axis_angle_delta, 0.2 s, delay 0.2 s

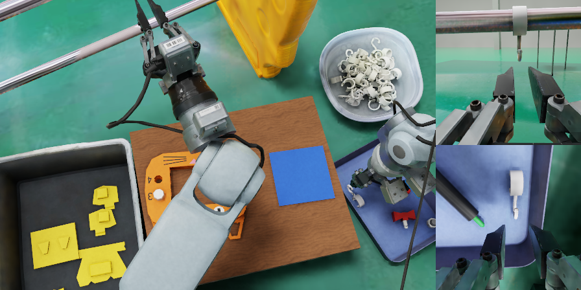R 368 -329 68, 6 10 -99, -35 93 7, 25. L 600 72 563, 95 25 20, 26 -97 1, 15. Camera 114 61 1193, 35 -8 -94, -21 -98 0

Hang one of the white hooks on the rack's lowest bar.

right position: 0.0 0.0 0.0; rotation: 0.77 -0.02 0.64 0.1; gripper: 2.4
left position: 2.3 0.6 0.9; rotation: -0.50 0.81 0.30 1.1; gripper: 1.4
